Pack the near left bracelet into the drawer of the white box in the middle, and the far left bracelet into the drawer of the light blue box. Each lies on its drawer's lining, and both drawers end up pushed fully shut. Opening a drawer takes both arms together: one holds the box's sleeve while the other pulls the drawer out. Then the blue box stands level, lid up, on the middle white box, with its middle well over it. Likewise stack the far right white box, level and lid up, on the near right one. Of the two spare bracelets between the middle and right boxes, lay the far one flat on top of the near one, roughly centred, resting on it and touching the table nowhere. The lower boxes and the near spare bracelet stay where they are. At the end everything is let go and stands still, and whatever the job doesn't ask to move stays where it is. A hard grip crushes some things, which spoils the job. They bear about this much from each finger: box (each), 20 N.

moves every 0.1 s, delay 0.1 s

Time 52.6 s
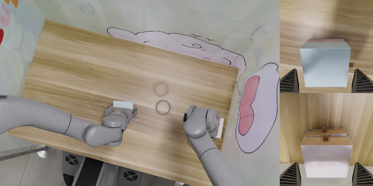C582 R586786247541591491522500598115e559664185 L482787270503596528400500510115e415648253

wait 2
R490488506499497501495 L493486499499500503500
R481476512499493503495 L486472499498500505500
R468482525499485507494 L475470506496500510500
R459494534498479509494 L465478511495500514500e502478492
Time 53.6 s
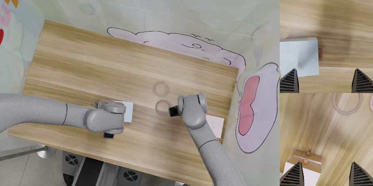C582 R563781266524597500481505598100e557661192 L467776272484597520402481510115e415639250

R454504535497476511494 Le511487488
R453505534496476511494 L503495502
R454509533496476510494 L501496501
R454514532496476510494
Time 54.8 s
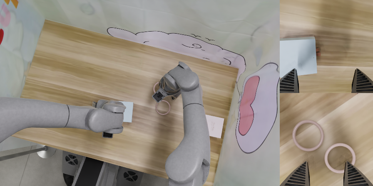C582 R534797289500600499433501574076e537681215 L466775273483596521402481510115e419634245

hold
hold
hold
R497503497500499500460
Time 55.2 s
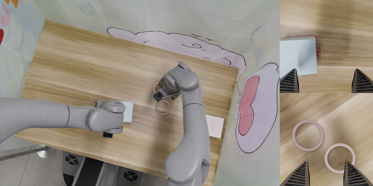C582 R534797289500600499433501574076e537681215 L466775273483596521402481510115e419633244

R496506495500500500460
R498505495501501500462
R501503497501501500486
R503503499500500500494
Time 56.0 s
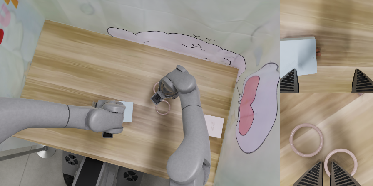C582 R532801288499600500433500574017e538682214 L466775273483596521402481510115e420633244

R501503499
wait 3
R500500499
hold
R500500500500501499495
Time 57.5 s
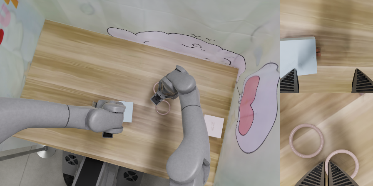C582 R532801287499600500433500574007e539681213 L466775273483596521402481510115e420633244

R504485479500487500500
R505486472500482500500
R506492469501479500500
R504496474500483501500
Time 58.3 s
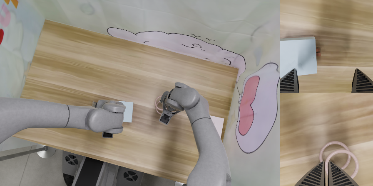C582 R536798272500600499412500547007e549671205 L466775273483596521402481510115e420633244

hold
hold
hold
hold
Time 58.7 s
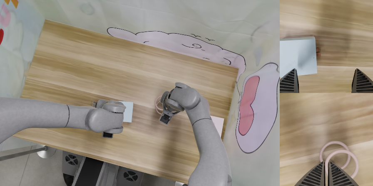C582 R536797272500600500412500547007e549672204 L466775273483596521402481510115e420633244

hold
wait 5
R501501496
R502501492
R503501493
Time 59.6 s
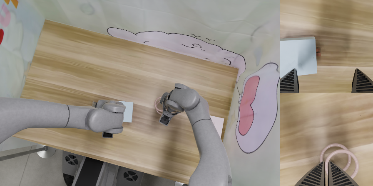C582 R535798270500600499411500546007e550672204 L466775273483596521402481510115e420633244

R505500495
R505500495
R504500496
R504500497
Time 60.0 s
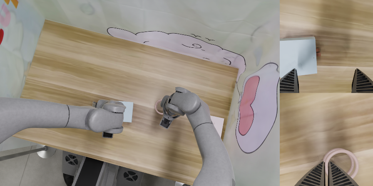C582 R536798267500600499411500546007e551671201 L466775273483596521402481510115e420633244

R504502499
R503503500
R502503501
R502502500
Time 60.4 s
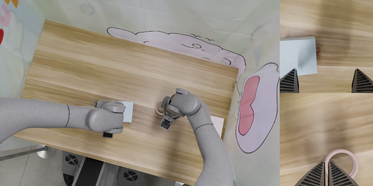C582 R536799266500600499411500546007e552671200 L466775273483596521402481510115e420633244

R502501500
R502501501
R502501501
hold
hold
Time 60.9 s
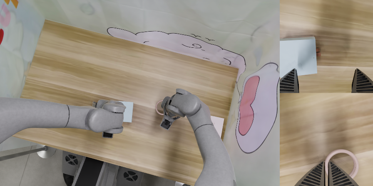C582 R537799266500600499411500547007e552671200 L466775273483596521402481510115e420633244

hold
hold
R500501500
R500502500
R500501500500500500514
R500501500500500500508
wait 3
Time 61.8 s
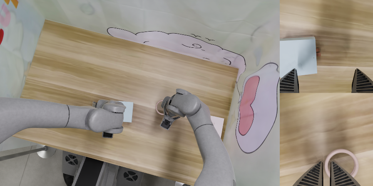C582 R537800267500600499412500547016e552671200 L466775273483596520402481510115e420633244

hold
R500496500
R500492500
R500482500
R499474499
R499466500500500501540
R499462500500500501540
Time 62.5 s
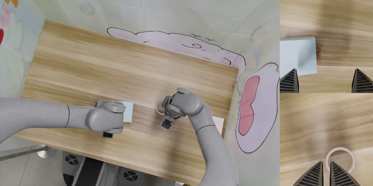C582 R537793267500600500412501547024e553668199 L466775273483596521402481510115e420633244

R500475500500500500540
R500490500500500500539
R499498498500500500528
R499498498500500500512
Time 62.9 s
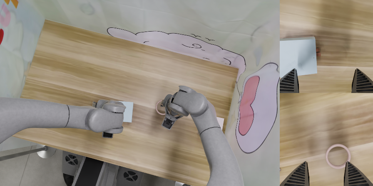C582 R537785267500600500412500547083e554664198 L466775273483596520402481510115e420633244

R500498499
hold
hold
hold
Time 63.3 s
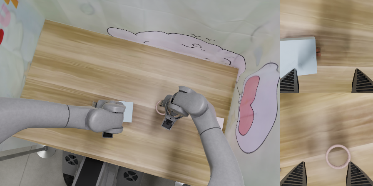C582 R537785267500600500412501547089e554664197 L466775273483596520402481510115e420633244

hold
hold
hold
hold
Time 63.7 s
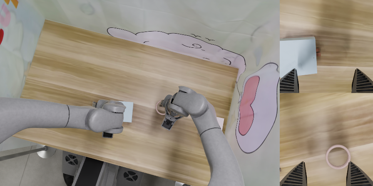C582 R537785267500600500412500547089e554664197 L466775273483596520402481510115e420633244

hold
hold
hold
hold
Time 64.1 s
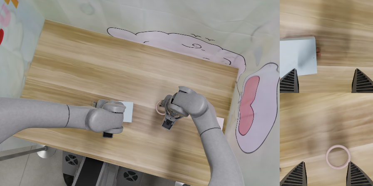C582 R537785266500600500412500547089e554664197 L466775273483596520402481510115e420633244

hold
hold
hold
hold
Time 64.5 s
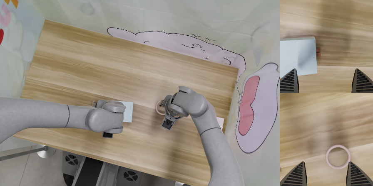C582 R537785266500600500412500547089e554664197 L466775273483596520402481510115e420633244

done
